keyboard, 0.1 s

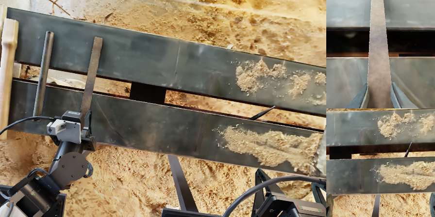R 224 330 -148, 8 89 45, 98 1 -19, 98. L -182 597 -63, 14 62 77, 99 -2 -16, 22. Camera 637, 5 100 -8, 100 -5 0

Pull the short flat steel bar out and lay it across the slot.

L> x5
